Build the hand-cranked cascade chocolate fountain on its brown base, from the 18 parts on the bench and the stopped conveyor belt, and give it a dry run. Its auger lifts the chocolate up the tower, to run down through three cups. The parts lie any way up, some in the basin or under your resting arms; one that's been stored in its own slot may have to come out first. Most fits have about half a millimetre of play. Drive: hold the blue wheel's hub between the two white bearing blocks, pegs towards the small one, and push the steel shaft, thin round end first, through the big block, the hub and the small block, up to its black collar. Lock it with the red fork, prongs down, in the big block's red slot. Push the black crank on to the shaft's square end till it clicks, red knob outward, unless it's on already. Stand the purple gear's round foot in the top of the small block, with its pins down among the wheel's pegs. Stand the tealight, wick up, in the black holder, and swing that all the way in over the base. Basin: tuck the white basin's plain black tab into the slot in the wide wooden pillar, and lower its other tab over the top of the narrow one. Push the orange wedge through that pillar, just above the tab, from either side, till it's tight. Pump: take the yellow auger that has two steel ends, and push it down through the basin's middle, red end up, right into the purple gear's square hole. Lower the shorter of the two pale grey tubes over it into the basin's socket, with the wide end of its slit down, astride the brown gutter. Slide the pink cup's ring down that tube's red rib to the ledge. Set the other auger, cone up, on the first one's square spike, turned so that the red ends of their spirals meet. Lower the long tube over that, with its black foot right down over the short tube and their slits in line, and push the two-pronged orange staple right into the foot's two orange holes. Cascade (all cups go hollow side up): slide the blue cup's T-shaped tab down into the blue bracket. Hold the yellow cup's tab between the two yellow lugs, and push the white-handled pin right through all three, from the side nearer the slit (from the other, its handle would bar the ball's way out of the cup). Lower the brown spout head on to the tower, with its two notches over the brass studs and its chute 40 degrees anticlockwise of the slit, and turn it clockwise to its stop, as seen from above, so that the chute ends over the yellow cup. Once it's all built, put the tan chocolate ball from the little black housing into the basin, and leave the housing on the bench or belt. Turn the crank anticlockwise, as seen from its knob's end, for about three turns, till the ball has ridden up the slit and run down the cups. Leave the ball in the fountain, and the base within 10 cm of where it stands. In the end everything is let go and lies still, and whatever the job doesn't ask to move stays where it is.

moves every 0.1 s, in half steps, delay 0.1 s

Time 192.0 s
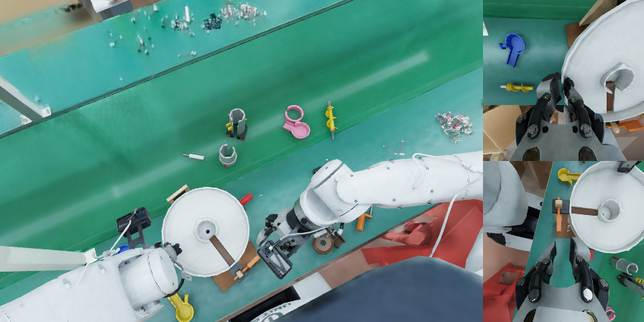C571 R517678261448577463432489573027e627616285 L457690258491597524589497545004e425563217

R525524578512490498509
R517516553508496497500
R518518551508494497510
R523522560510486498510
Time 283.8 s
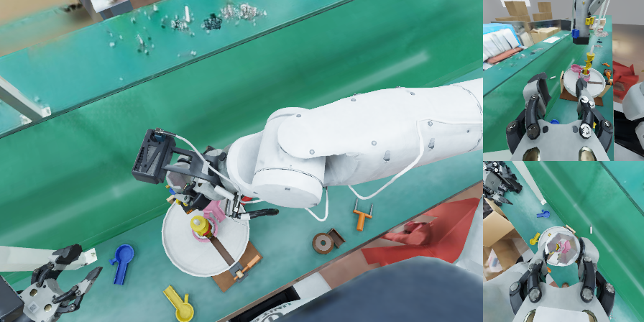C571 R476623286433573510519504598054e595574294 L431643254563508577577501437050e414606137

R507482462505492504490
R506482455505490504490 Le497486503
R506482466505492504490 Le497484503
R505484472503494503490
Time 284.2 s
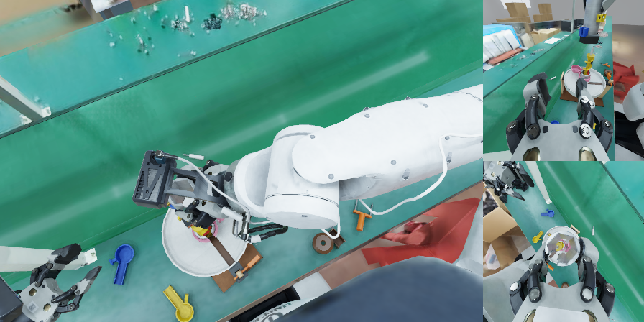C571 R477621278431572508513501599054e596574294 L431643255563508577577502437050e414605137

R503488482503496503490
R500498489
R501504492
R501508492501498503490
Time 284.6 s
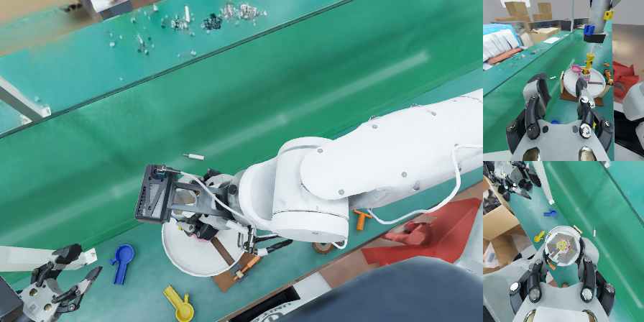C571 R478620274430571507511500599054e597574294 L431643254563508577577501437050e413604137

R501510494
R502512494502498501490
R502510494
R501506498
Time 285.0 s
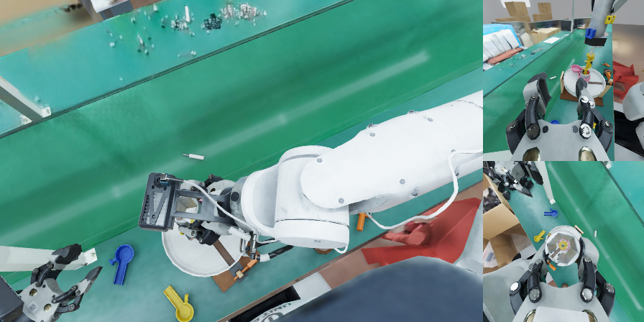C571 R478622273429570507509499600054e597575294 L431643254563508577577501437050e413604137

Re500510504 Le497490501
Re500510504 Le497490501
hold
hold
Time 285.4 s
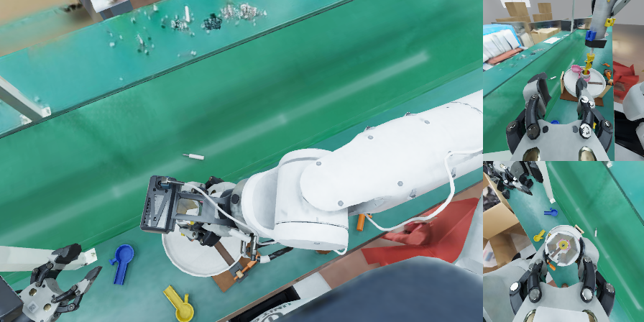C571 R478623273429570507509499600054e597576295 L431643254563508577577501437050e413603138

hold
hold
hold
hold
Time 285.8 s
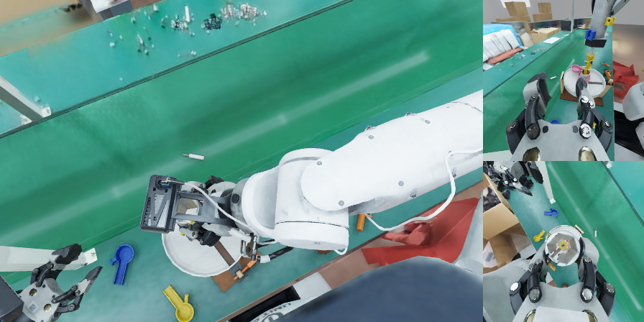C571 R478622273429570507509499600054e597576295 L431643254563508577577501437050e413603138

hold
R499504497
R498510495
R499514493
R501512494
R502512496
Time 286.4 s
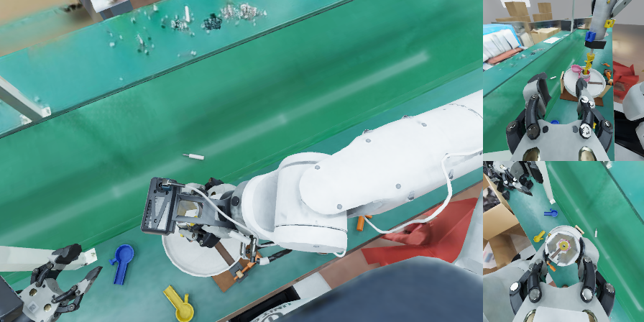C571 R478624272429570507509499600054e596576295 L431643254563508577577501437050e413603138

R501514498
R500516500
R500516500
R500518500
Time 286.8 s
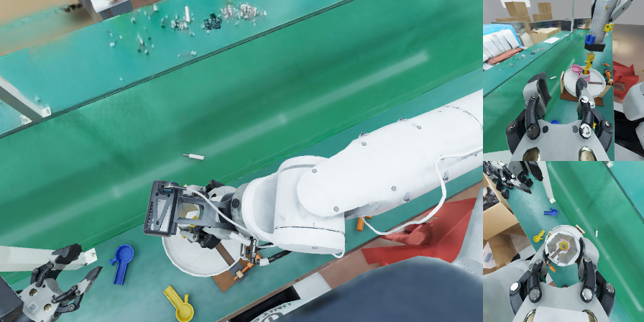C571 R478626272429570507509499600054e596577295 L431643254563508577577501437050e413603138

R501518498
R501516498
R501516498
R501516498
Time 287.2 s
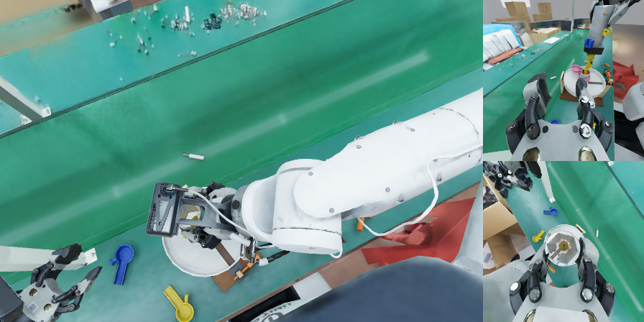C571 R478629272429570507509499600054e596578296 L431643254563508577577501437050e413603138

R501516498
R501516498
R501516498
R501518498
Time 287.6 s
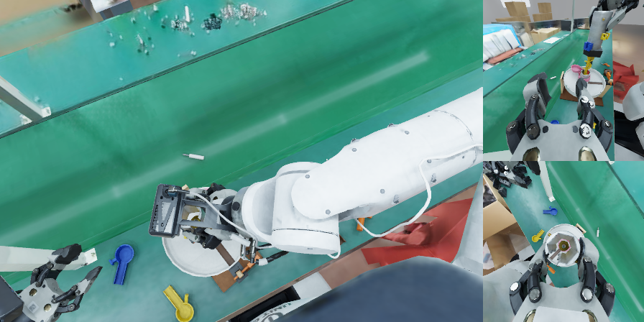C571 R478632272429570507509499600054e595579296 L431643254563508577577501437050e413603138

R498518499
R501516498
R501516498
R501518498e495516507
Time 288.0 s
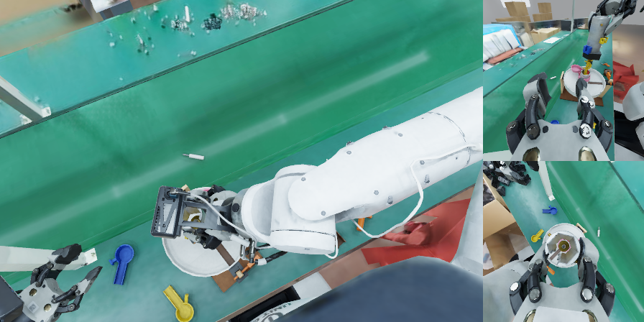C571 R478634272429570507509499600054e595580297 L431643254563508577577501437050e413603138

R501516498e495516507
R502514496
R501514498
R500512500
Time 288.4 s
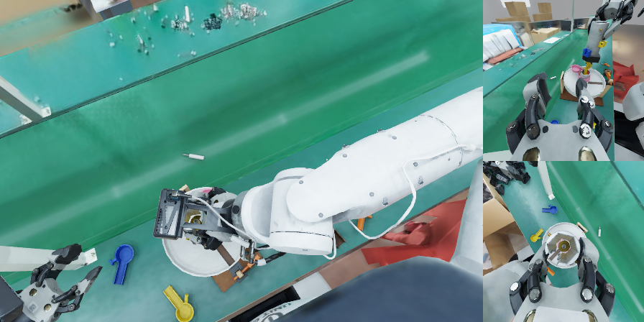C571 R478637272429570507509499600054e594583298 L431643254563508577577501437050e413603138

R500512500
R500512500
R501516498
R501516498
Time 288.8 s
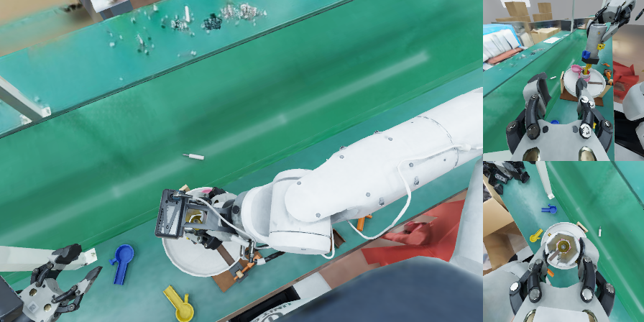C571 R478639272429570507509499600054e594583298 L431643254563508577577501437050e413603138

R502512496
R501512498
R499516497
R499516497
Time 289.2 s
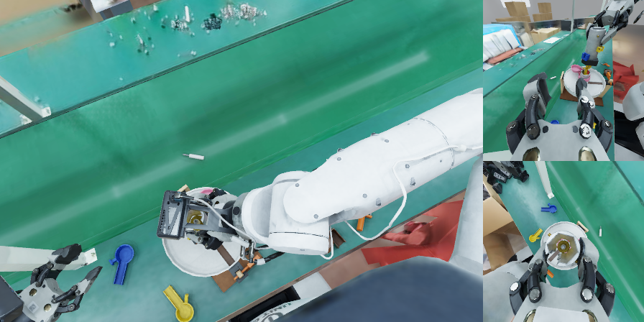C571 R478641272429570507509499600054e594584298 L431643254563508577577501437050e413603138

R501516498
R501516498
R501516498
R501514498
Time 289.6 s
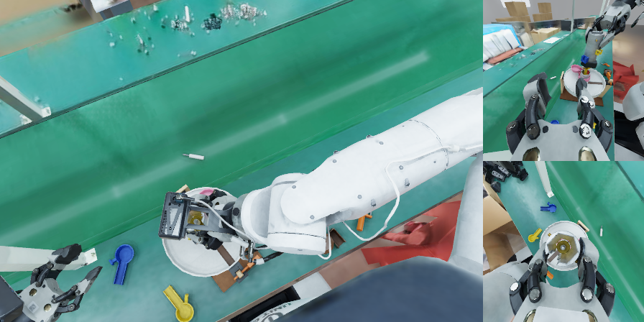C571 R478643272429570507509499600054e594585299 L431643254563508577577501437050e413603138

R501516498
R501516498
R503516499
R503516499
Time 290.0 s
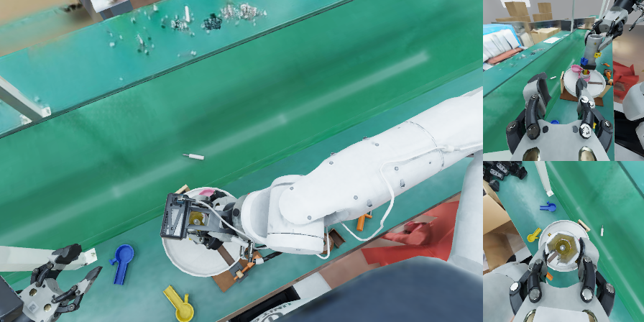C571 R478646272429570507509499600054e593586299 L431643254563508577577501437050e413603138

R501514498
R501514498
R502516496e496516505
R502516496e496516505
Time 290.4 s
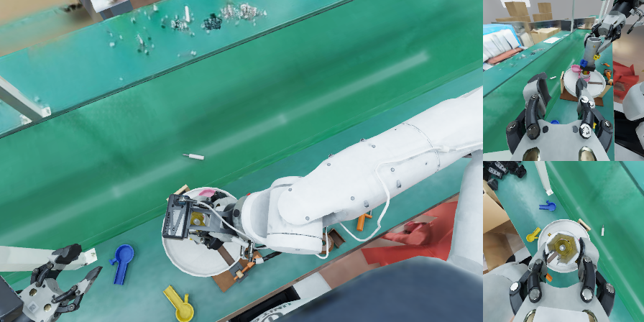C571 R478648272429570507509499600054e593588299 L431643254563508577577501437050e413603138

R502514494
R499514497
R501514498
R501516498
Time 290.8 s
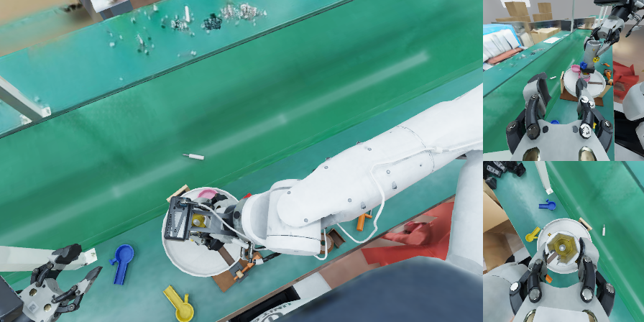C571 R478651272429570507509499600054e592590300 L431643254563508577577501437050e413603138

R498516499
R498516499
R500514500
R502516501
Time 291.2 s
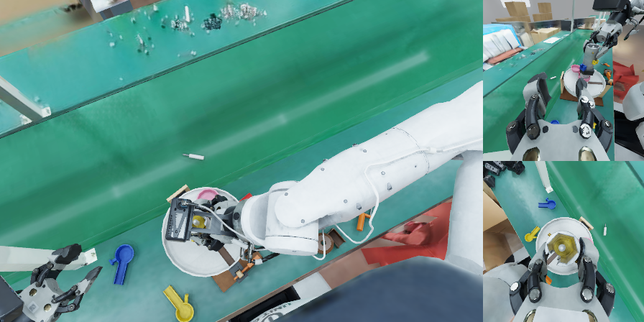C571 R478653272429570507509499600054e592591300 L431643254563508577577501437050e413603138

R503516499
R501514498
R501514498
R501516498
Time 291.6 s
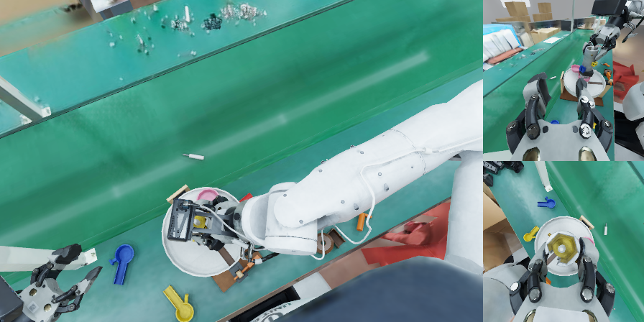C571 R478656272429570507509499600054e592592300 L431643254563508577577501437050e413603138

R500516500
R500516500
R501516498
R499516497
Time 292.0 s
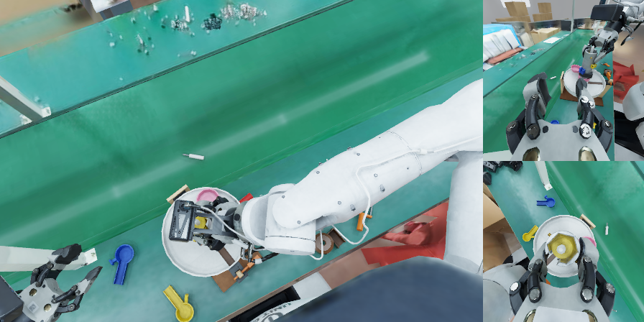C571 R478659272429570507509499600054e591593301 L431643254563508577577501437050e413603138

R498516499
R501516498
R501514498e498518504
R501510498e499514502
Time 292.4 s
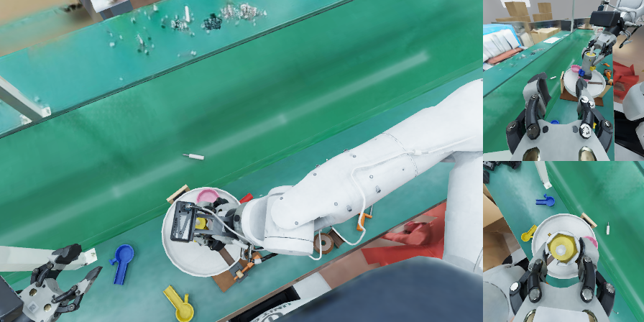C571 R478661272429570507509499600054e591595301 L431643254563508577577501437050e413603138

R501508498
R500500500500500500490
hold
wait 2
R500502500500500500516
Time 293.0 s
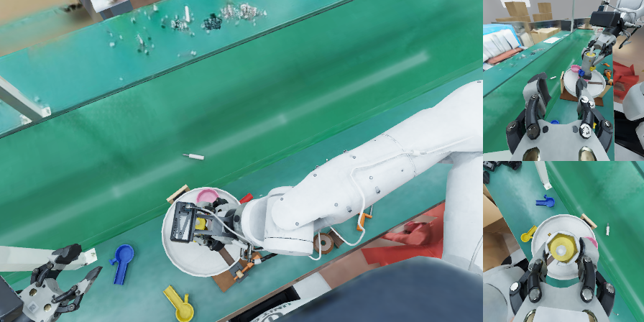C571 R477661272428569507509499600054e591596301 L431643254563508577577501437050e413603138

R500502500500500500516
R501502498500500500513
hold
hold
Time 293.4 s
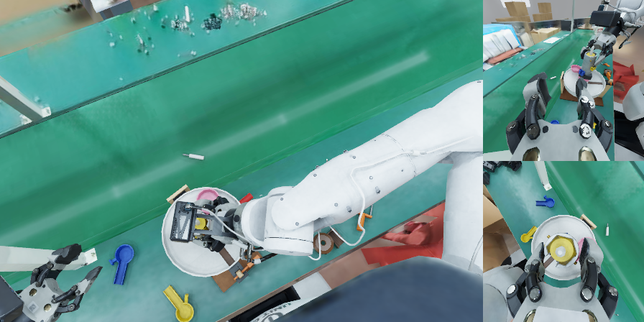C571 R477661272428569508509499600068e591596301 L431643254563508577577501437050e413603138

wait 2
R518484499
R536466498
R554468501501494498500
R568482505503486497500
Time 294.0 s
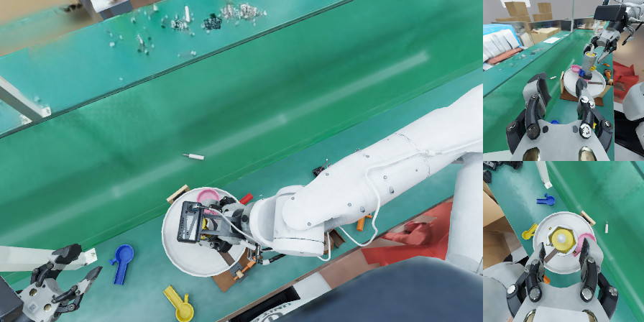C571 R482658271428570506508499600068e596594300 L431643254563508577577501437050e413603138

R553492509503490497500
R547510511503488497494
R556528511504480495494e567524474
R565538515503478493500e572530470
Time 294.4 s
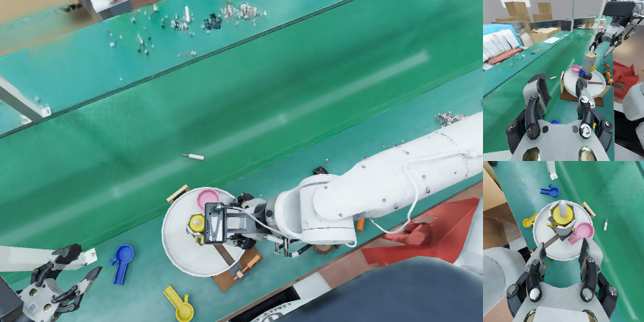C571 R493658272429571500496496600065e610594295 L431643254563508577577501437050e413603138

R564538514503478493495
R563538516503480493495
R564538518503480493500
R563538520505480493494
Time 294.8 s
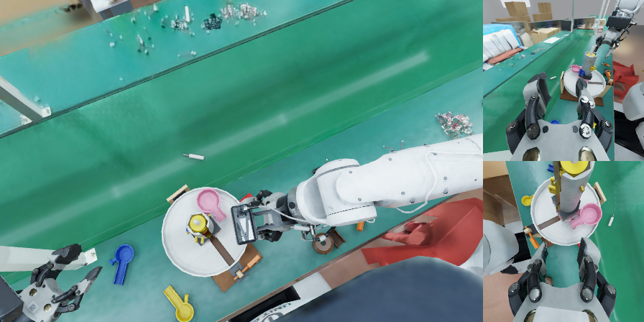C571 R508666274435575488475493597058e624599288 L431643254563508577577501437050e413603138

R561538519505480493495
R562538518503478493500
R562538518503478493494
R561538519505480493495
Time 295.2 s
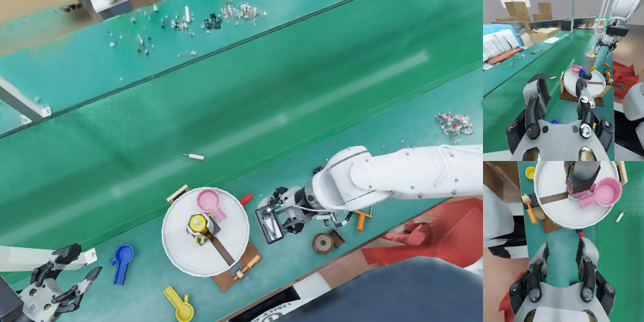C571 R520674277442579480458492590052e632602282 L431643254563508577577501437050e413603138

R563538516505480493500
R537524509502490494500
R537524509502490494494
R553530507505480493494e518518477
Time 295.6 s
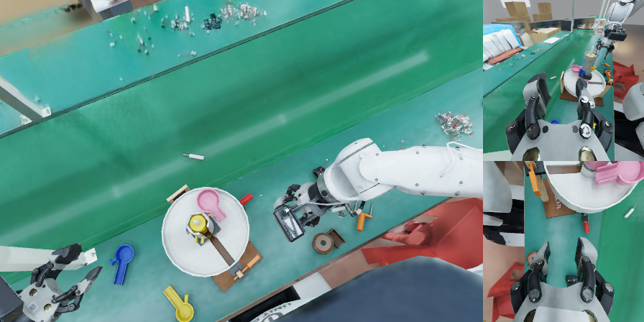C571 R529679279447581476448491585049e636604278 L431643254563508577577501437050e413603138

R564538512506480492500e522520473
R537522509502490496500
R538522507502488494494
R555528508506482492494
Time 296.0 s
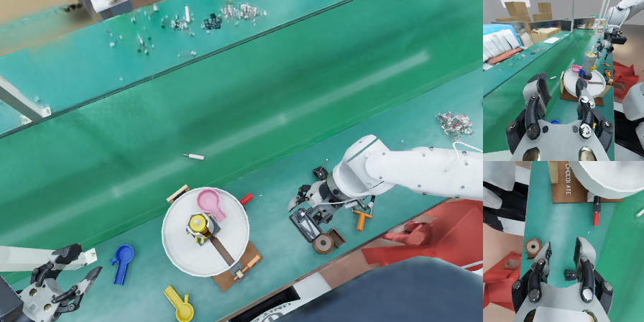C571 R539685280454584472437491577043e639607274 L431643254563508577577501437050e413603138

R566536508506482492500
R543524505502488494500
R544524504503488493500
R558528503508484492500
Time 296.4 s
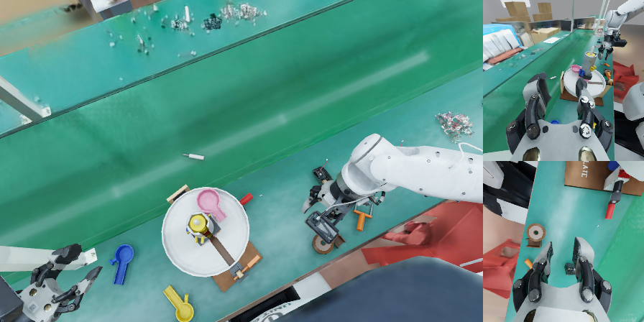C571 R550691280462587470427492568039e642607270 L431643254563508577577501437050e413603138

R575532508511480489500
R563524511510484491500e502452496
R570526510511482489500e505456489
R577526509514482488500
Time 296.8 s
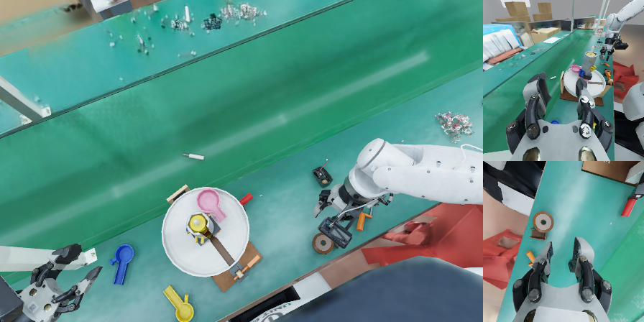C571 R561697280471591471419492558039e642599270 L431643254563508577577501437050e413603138

R572524504514484488500
R547514502508490492500e470420520
R548514499508492491500e461416525
R569524492511488485500
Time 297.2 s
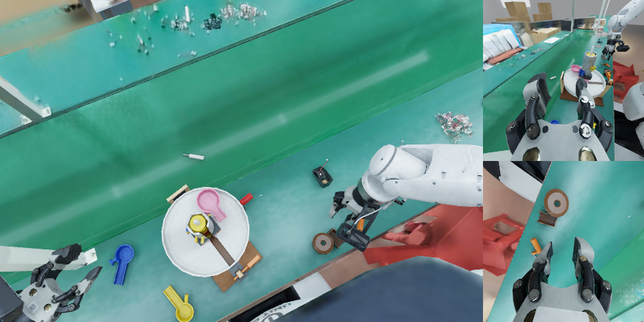C571 R570700281477594476414492551039e639589271 L431643254563508577577501437050e413603138

R578528485511486485500
R549516492508490492500e480464507
R545516495508492492500e479470508
R553522494508490491500
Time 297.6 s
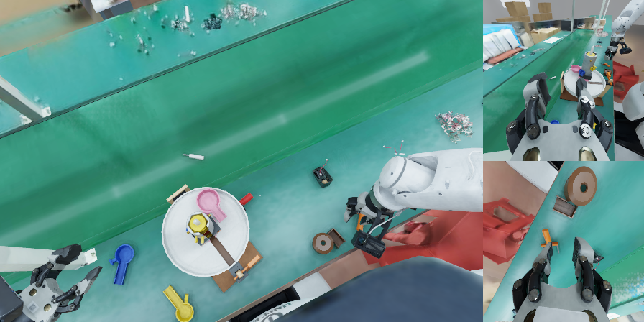C571 R583705280486597482409494542039e634579272 L431643254563508577577501437050e413603138

R552524490507490490500
R541520491506492492500
R531514494505494493500
R518516494
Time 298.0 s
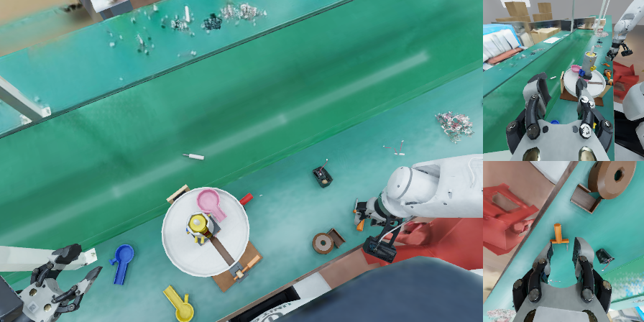C571 R591709279492599486407497537039e633577273 L431643254563508577577501437050e413603138

R510518496
R506518496e498510510
R504516500503500499500e496508509
R506514501
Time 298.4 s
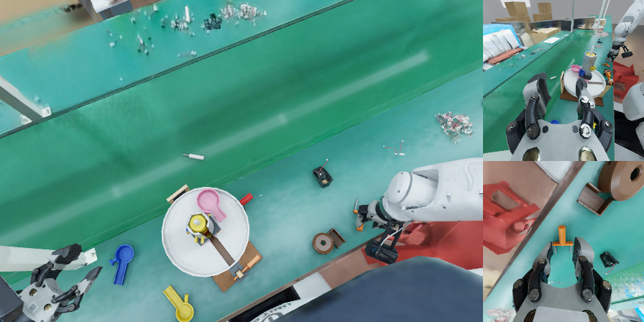C571 R593712278493599487407498536039e633579274 L431643254563508577577501437050e413603138

R504514500
R504514502
R502510501
R502504501
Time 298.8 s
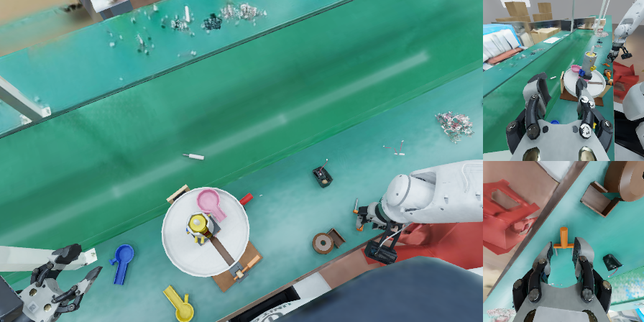C571 R594715278493599487407498536039e633581275 L431643254563508577577501437050e413603138

hold
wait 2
R499516502
R498526499
R495528496
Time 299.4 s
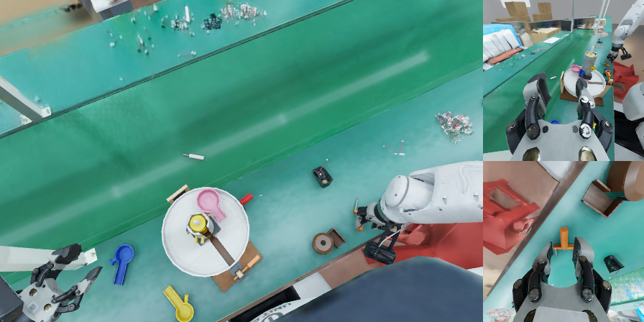C571 R593717278494599488407498536039e634584275 L431643254563508577577501437050e413603138

R497516497
R499514497
R500514500
R500516500
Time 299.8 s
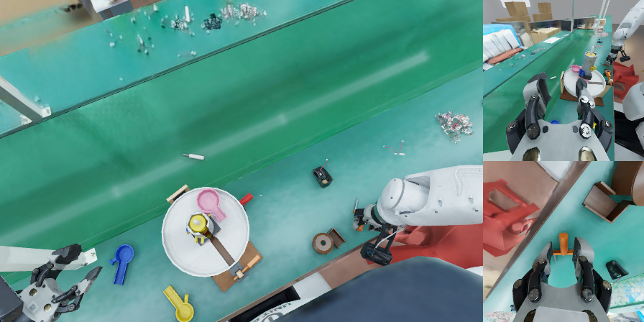C571 R593720277493599488407498536039e636589275 L431643254563508577577501437050e413603138

R500514500
R500514500e500516504
R498514499
R500510500
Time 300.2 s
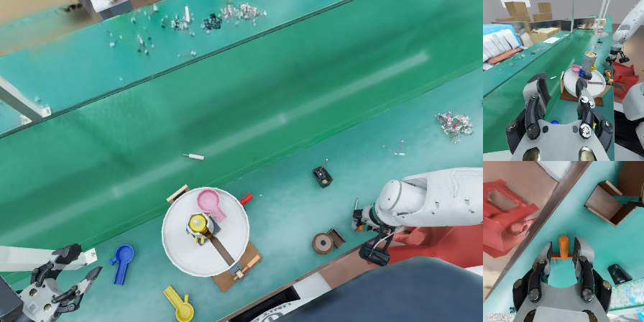C571 R593724277493599488407498536039e637592275 L431643254563508577577501437050e413603138

R501504498500500500462
R500502500500498500462
R500500500500498500475
R500500500500500500485
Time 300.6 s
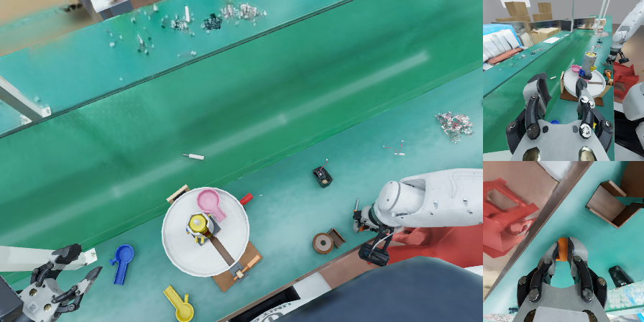C571 R593724277494599488406498535016e637593275 L431643254563508577577501437050e413603138

R498500499500502500485
R498500499500502500485
hold
hold
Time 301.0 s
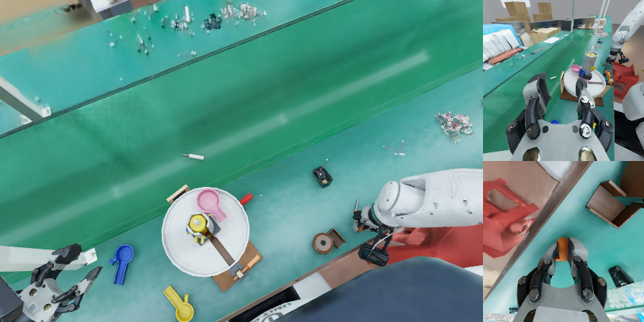C571 R593724277494599488406498535016e637592275 L431643254563508577577501437050e413603138

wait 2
R500474500
R498450499
R474424504499490502490
R450410505496484505490
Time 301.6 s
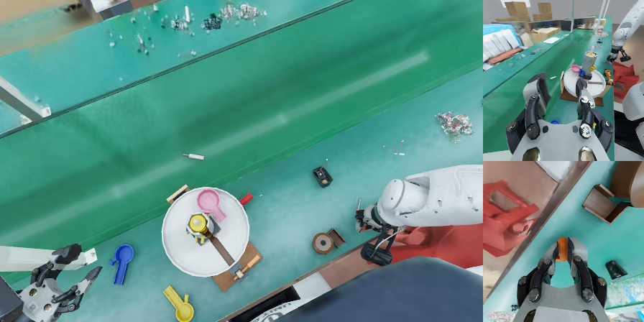C571 R592718276493599487406498535016e634585276 L431643254563508577577501437050e413603138

R424412509496478509490e452424506
R412420513497474512490e453438508
R406426506495470511490
R403428502496470509490
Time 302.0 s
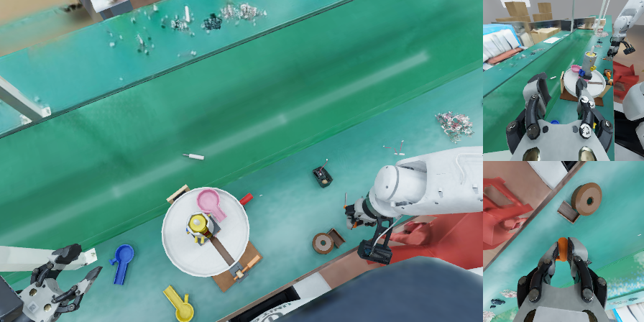C571 R577701277490598481402494520016e626572277 L431643254563508577577501437050e413603138

R413444500499474508490
R428460491499478506490
R435468485500480504490
R455478489501486503490e463482515
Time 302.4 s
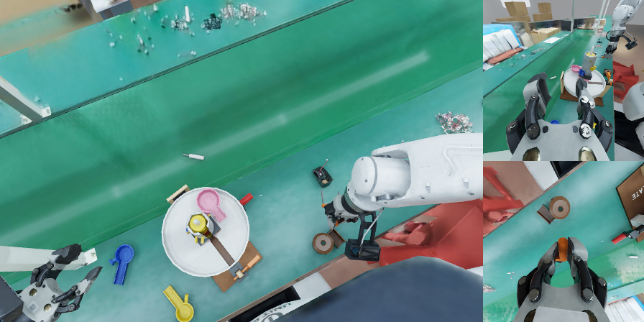C571 R559689276488597478401488501016e619568280 L431643254563508577577501437050e413603138

R454482485501484503490e454480515
R445480481504480502490
R432478476504476502490
R456486481502484501490
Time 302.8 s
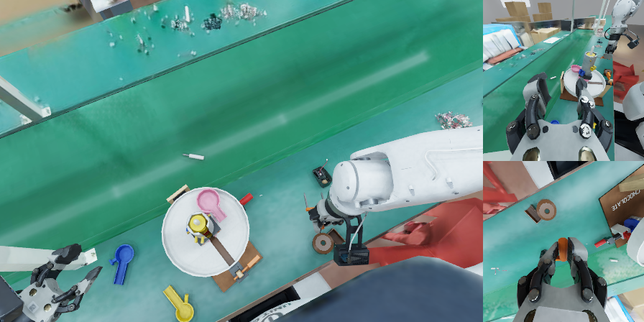C571 R549685272490597479401487489016e610565284 L431643254563508577577501437050e413603138

R454490480504484500490
R444488474506480501490
R433486467506476501490
R456492477503484499490e437484506
